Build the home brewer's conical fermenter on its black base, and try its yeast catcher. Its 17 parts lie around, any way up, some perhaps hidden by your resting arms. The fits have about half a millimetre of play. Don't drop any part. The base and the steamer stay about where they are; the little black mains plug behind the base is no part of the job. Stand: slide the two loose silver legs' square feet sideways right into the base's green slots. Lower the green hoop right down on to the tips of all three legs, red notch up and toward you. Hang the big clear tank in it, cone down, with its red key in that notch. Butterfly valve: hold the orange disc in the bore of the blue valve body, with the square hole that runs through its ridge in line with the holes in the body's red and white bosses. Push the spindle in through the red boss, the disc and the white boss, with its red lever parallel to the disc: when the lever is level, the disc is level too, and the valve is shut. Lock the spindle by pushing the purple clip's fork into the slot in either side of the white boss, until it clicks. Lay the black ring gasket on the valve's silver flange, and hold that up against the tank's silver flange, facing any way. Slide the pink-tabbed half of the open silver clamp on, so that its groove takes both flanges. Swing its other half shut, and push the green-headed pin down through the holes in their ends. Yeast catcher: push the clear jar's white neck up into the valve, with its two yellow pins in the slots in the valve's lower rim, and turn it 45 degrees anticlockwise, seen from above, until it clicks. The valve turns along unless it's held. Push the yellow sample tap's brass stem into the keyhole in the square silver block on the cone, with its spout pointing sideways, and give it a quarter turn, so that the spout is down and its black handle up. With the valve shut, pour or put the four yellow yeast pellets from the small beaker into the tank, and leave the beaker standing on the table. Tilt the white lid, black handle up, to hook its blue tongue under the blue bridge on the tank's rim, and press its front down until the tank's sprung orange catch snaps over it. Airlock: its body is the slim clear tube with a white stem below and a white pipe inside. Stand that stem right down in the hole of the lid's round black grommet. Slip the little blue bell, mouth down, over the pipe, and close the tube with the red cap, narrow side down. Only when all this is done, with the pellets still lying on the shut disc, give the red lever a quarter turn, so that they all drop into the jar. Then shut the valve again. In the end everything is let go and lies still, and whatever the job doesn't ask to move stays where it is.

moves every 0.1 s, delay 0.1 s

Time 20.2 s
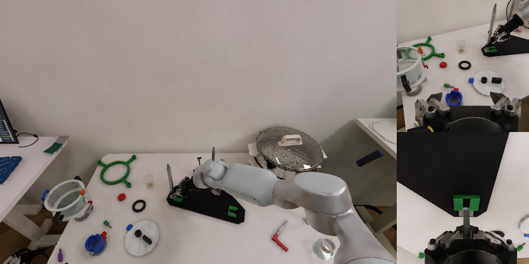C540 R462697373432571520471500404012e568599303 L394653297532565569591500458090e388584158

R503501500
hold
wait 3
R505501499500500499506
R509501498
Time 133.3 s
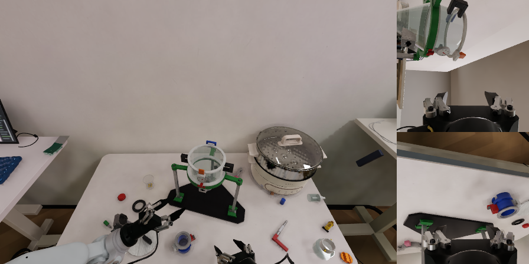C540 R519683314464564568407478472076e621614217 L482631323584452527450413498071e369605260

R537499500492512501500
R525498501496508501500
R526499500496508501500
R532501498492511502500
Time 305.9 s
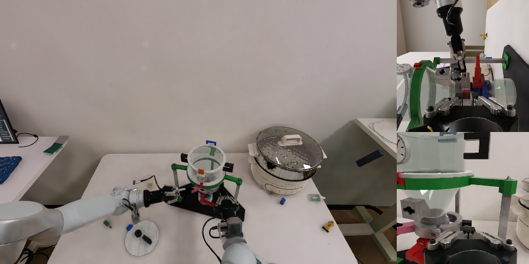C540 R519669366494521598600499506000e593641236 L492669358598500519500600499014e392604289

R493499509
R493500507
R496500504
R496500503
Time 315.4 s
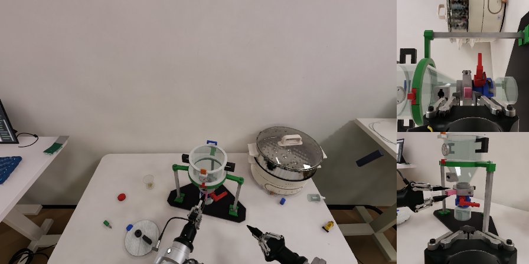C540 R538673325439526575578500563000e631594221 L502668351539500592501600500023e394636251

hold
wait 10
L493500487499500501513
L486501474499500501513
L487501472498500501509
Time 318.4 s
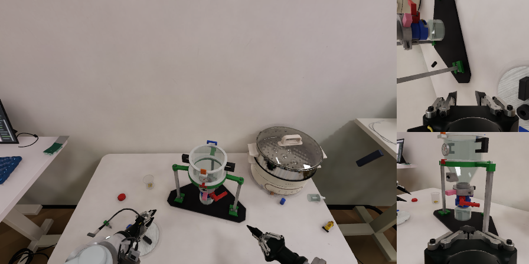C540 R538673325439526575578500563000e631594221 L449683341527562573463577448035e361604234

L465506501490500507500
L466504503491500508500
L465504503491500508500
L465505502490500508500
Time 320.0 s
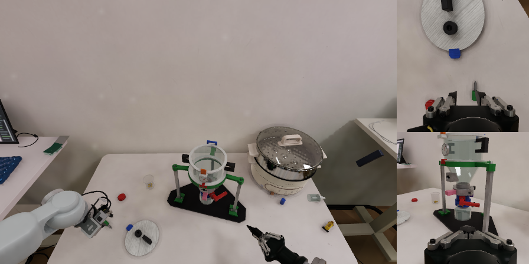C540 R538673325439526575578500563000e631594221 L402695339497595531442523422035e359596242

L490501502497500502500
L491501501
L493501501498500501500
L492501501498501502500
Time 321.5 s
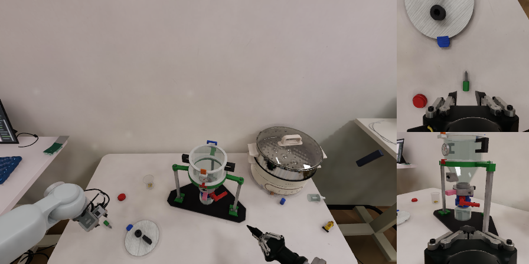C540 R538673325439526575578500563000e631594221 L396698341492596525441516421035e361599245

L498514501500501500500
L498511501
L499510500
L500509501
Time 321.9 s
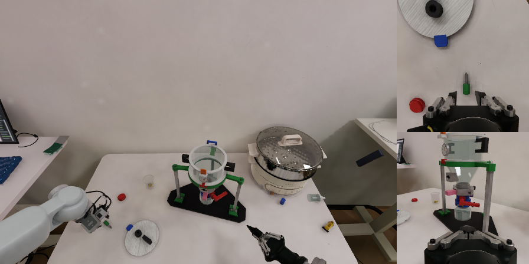C540 R538673325439526575578500563000e631594221 L395703342493596526440516422035e362601246

L500509501
L499508501
L500507500
L499504500
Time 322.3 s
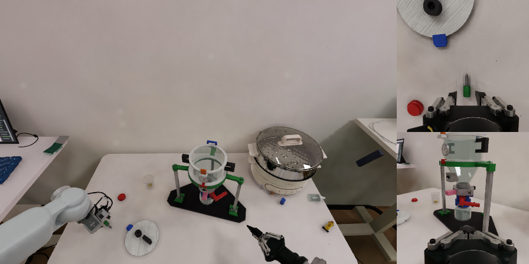C540 R538673325439526575578500563000e631594221 L395705342493596526440516422035e363603247

L500502499
hold
hold
hold
L500501499500500500465
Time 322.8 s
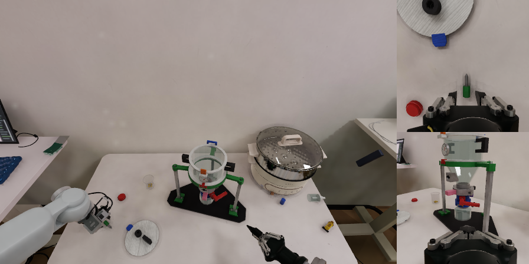C540 R538673325439526575578500563000e631594221 L395706342493596525440516422035e363603247

L500501500500500500465
L500500500500500500475
L500500500500500500487
L500500500500500500487
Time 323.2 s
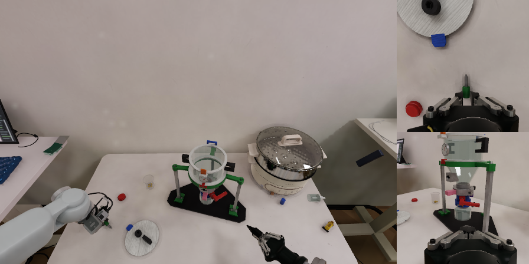C540 R538673325439526575578500563000e631594221 L395705341493597525440516422014e362601246

L500500500500500500487
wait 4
L500485500
L501470500
L511464507505503501490
L523467511511507503490
L533476510513509503490
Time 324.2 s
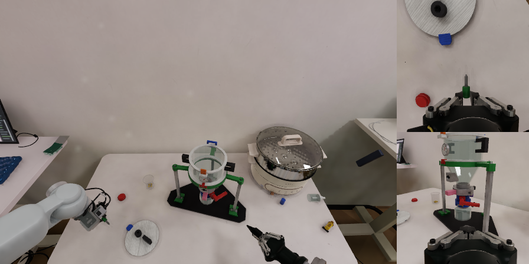C540 R538673325439526575578500563000e631594221 L398694344491594532437520425014e361599245

L535482507513510503490
L525490503508507502490
L524491503508506502490
L528488508512507503490
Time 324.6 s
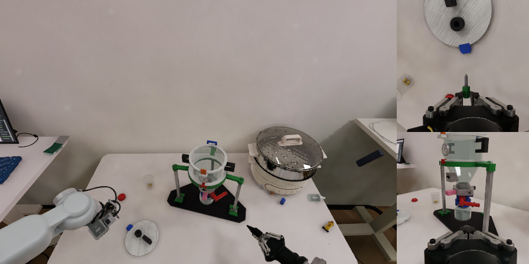C540 R538673325439526575578500563000e631594221 L408688347491588547429528436014e360599243

L538488507513510503490
L538488506513510503490
L525492503508506501490
L525493503508506501490
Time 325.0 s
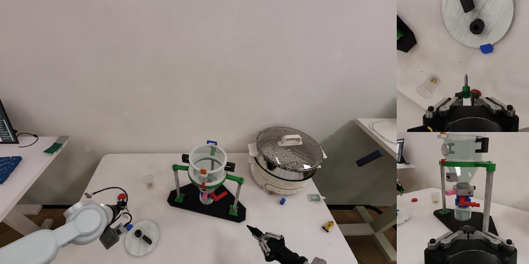C540 R538673325439526575578500563000e631594221 L421684350495578562421535450014e362601243

L528488509513508503490
L526494503508507502490e505512498
L524494502508506502490e506513498
L527488508512507503490
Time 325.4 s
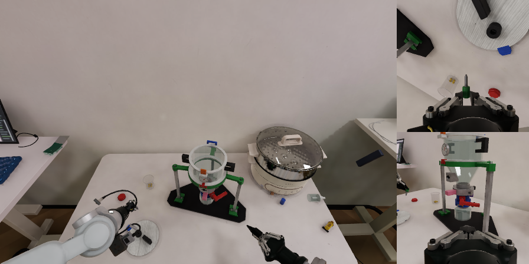C540 R538673325439526575578500563000e631594221 L431678354498565576414538466014e363605243

L524493503508506501490
L524494503508506502490
L527488509512508504490
L524494504507506502490
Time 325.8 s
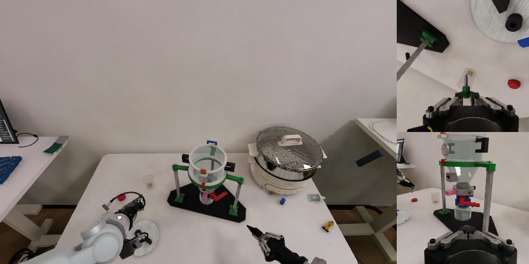C540 R538673325439526575578500563000e631594221 L441674356504554584410539479014e366609244

L521494504508505502490
L527488509512507503490
L522495504508506502490
L520494505508506502490
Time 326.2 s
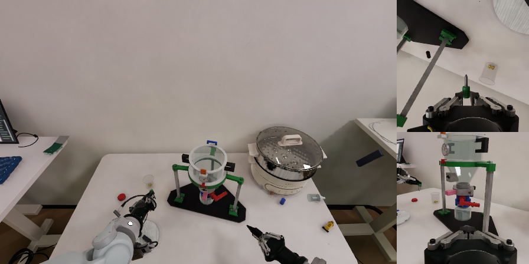C540 R538673325439526575578500563000e631594221 L450671358510544589408538492014e369613245

L526489509512507503490
L522494506508505502490e510513501
L521494506508506502490
L526488509512508503490
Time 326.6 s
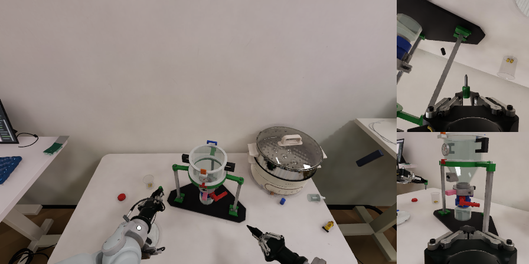C540 R538673325439526575578500563000e631594221 L459667361517531594406535506014e372617246

L519493506509505502490
L520493507509505503490
L527488510512507504490
L521493507508505502490
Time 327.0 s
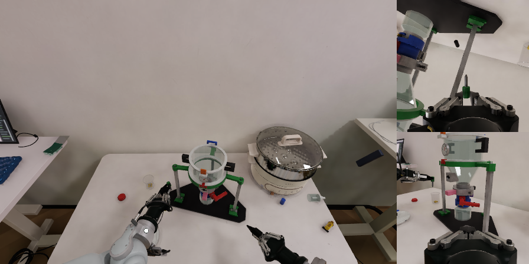C540 R538673325439526575578500563000e631594221 L470662363526517595406529520014e376621248

L517494507508505502490e510511501
L520490508510506503490e511512501
L519493507508505502490
L509497505505502501490
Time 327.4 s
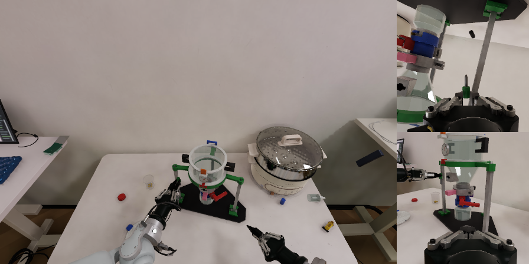C540 R538673325439526575578500563000e631594221 L478659365533506594408523531014e380625249

L508496505504502501490
L510495504505503501490
L510494504505503501490e507507499
L508497504504502502490e507508497
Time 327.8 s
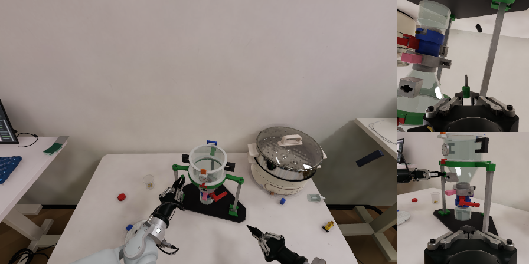C540 R538673325439526575578500563000e631594221 L482657366537500593409520536014e382627250

L506498504503501501490
L505498503503501501490
L505497503503502501490
L506496503503502501490
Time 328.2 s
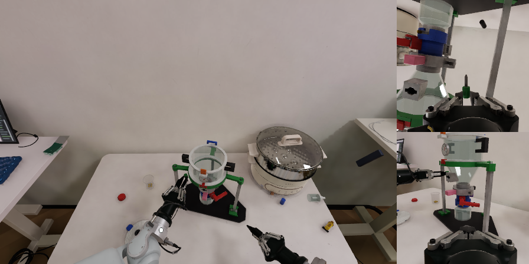C540 R538673325439526575578500563000e631594221 L485657367539497592409517539014e384629250

L504496503e506506497
L503498502e505506495
hold
hold
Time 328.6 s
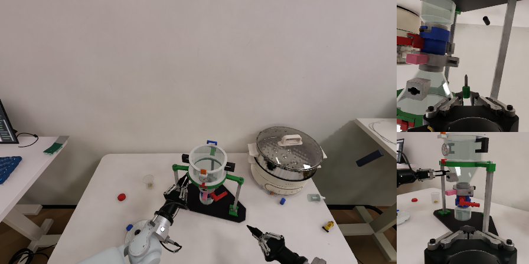C540 R538673325439526575578500563000e631594221 L486656368540496592410516540014e386631250

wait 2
L506501500500501500490
L512502499500502500490
L515503499500503500490
L515503500
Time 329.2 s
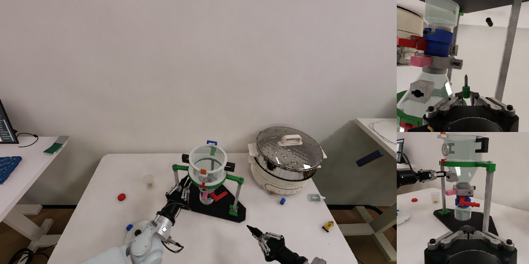C540 R538673325439526575578500563000e631594221 L490657367542496591411516542014e387632250

L511504501501501503490e508506499
L508504500501501506490e506505499
L503506500501500508490
L502505500501500508490
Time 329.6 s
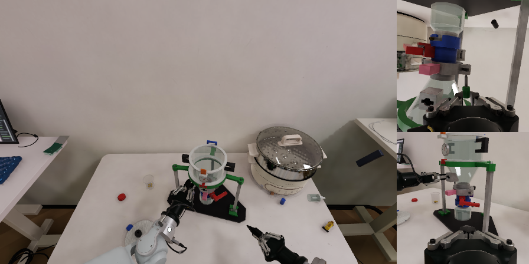C540 R538673325439526575578500563000e631594221 L493659367543498590410508543014e389633250

L502504500501500506490
L501503501501500504490
L501504501501500503490
L500505500
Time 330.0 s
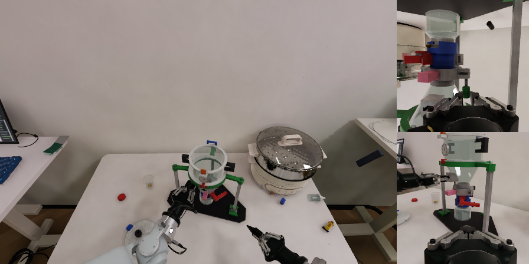C540 R538673325439526575578500563000e631594221 L494660367544499590410502544014e390633251

L500507500
L499509500
L499511499
L499511499
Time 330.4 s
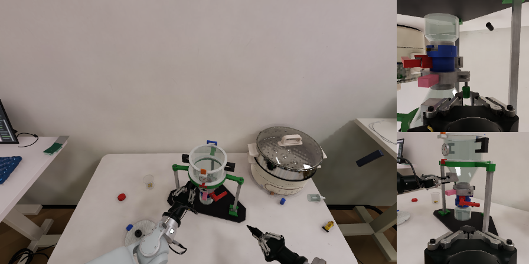C540 R538673325439526575578500563000e631594221 L494662367544499590410501544014e390634251

L500507499
L500503500
hold
hold
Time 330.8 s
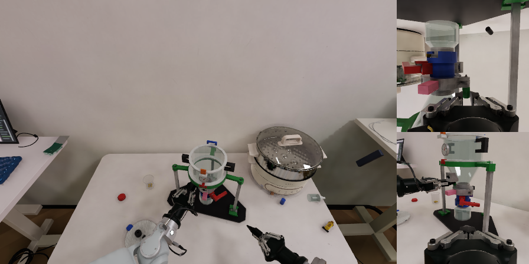C540 R538673325439526575578500563000e631594221 L494664367544499590410501544014e391634251

hold
L500500500500500500514
L500500500500500501509
L500500500500500501507
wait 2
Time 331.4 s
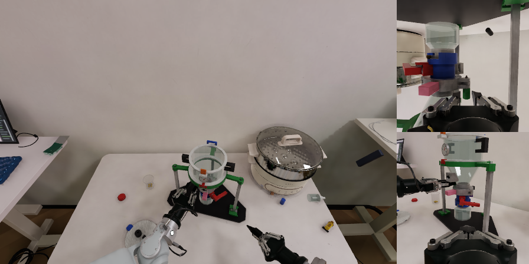C540 R538673325439526575578500563000e631593221 L494664367544500590410500544022e391634251

hold
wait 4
R513503502495505501531 L497500493
R525506504490511502531 L494500487
R531507504487513501525 L493502483
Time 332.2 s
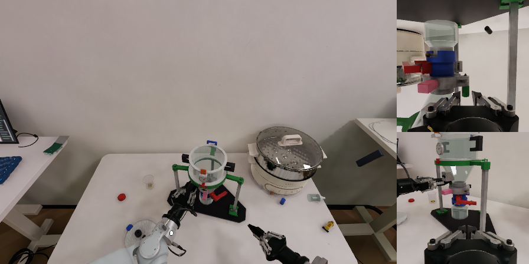C540 R543675327445530578582506556022e632591222 L492664365543500590410500543022e389633250

R530506503487512501508 L494502482
R531505504488512501500 L494501482
R532506504487513501500 L494501482
R531506504487513501500 L497501489
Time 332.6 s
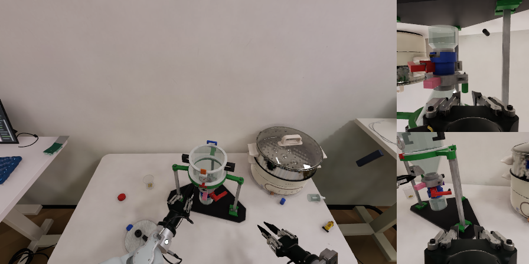C540 R556678328459545580591517537030e634583222 L490664359544500590410500544022e386632246

R530504504488512501500 L499502495
R530504505488512501500
R531503507488513501500
R531502507488513501500
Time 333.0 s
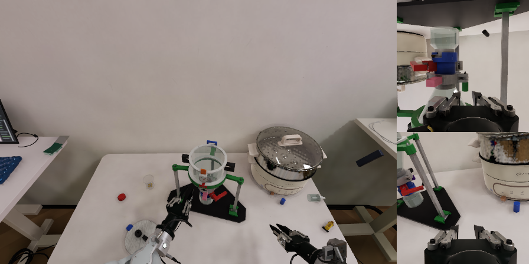C540 R569682329473559576596525515030e635576223 L489664358544500590410500544022e385631246

R531502507489512501500 Le498497505
R531502508489512501500 Le498497505
R532503509488513501500
R533502510489513501500
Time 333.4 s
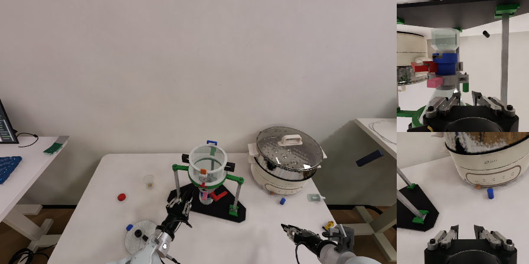C540 R581685329484572567596528493030e635573223 L489664358544500590410500544022e384631246

R533501510489513501500
R534502509488514501500
R533501511489514501500
R531502511489513502500
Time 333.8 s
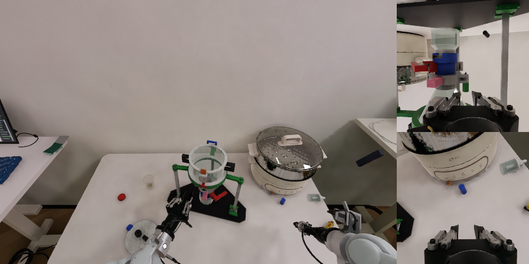C540 R594687331495583555592526469030e635574224 L489664357544500590410500544022e384631246

R530503511489513502500
R532502512489514502500
R530503512489514502500
R530503512490514502500
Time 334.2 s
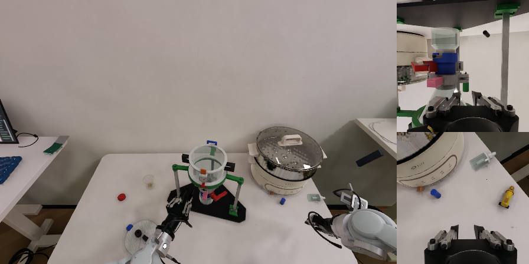C540 R607689332502592538583520448030e634582226 L489664357544500590410500544022e384630246

R528503512490513503500
R529503511489513502500e490534516
R530503512489514502500e488534521
R514502511494509503500
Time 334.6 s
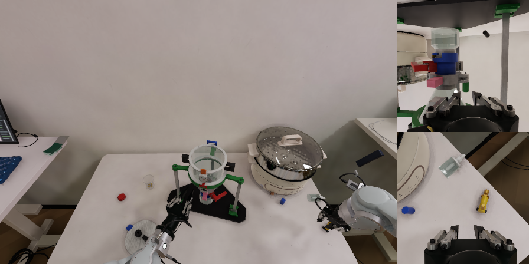C540 R620691333506598521572511431030e631592231 L489664358544500590410500544022e384630247

R513502510495508502500
R516503506493508502500 Le499497505
R517503508493508502500 Le498497505
R508501507497505501500
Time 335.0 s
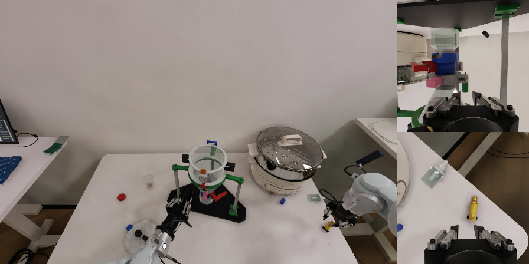C540 R627692334505599511563505423030e628598238 L489664358544500590410500544022e384630247

R505502506498504501500e498497513
R507503503496504501500e499495514
R512500503496504500500
R509499505497504500500
